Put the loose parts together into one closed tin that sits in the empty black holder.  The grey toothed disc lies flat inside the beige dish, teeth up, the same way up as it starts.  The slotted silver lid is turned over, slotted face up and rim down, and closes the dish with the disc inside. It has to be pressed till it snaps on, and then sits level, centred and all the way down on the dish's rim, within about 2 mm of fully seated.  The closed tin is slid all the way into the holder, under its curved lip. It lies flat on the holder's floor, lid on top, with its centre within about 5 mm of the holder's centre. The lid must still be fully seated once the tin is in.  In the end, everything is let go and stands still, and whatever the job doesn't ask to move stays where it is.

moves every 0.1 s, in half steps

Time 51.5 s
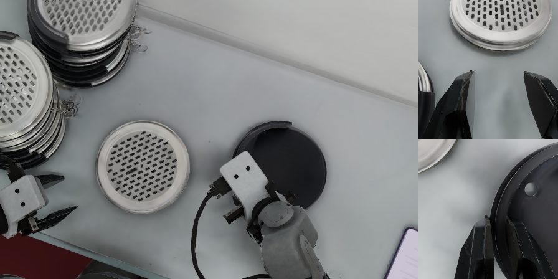C580 R515741273471589537582503557014e542703220 L449738272572560536545499411044e402675229

R486504508506514498490
R488502509506510498490
R492498510506506498490
R494502508
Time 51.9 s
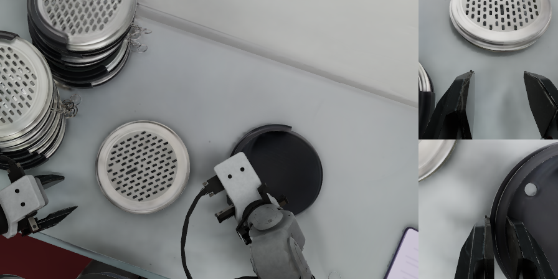C580 R513743273475588540587502550014e537706219 L449738272572560536545499411044e402675229

R496506507
R497510505
R494512502
R495510497
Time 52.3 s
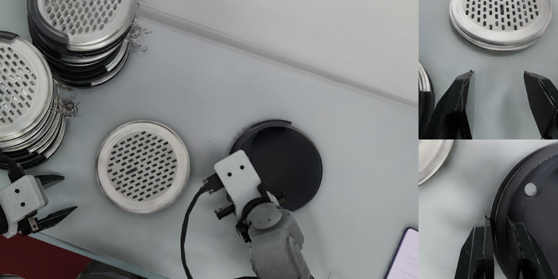C580 R513743275475587543587500550014e537706219 L449738272572560536545499411044e402675229

R497510495e506496500
R497510490
R497510488494498502490
R497508488494498502490
